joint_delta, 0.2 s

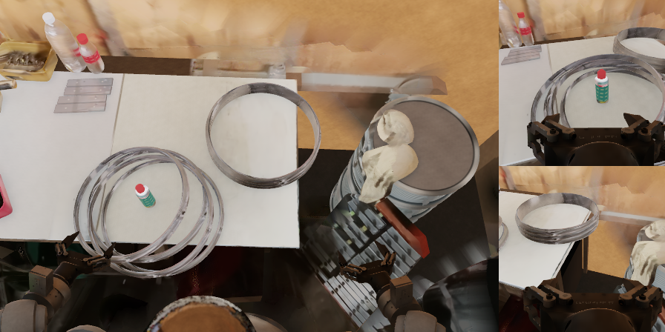R joints -121 72 70 135 20 -31 -38, 297 -335 154, 78 23 -59, 28 -96 0, 102. L joints 129 -72 -74 -135 -28 30 31, 299 348 156, 79 -20 -58, -25 -97 1, 102. Camera 28 -41 1259, 40 -1 -91, 3 -100 2

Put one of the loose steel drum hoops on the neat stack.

R510496477512487481517500 L493502499502492518495500
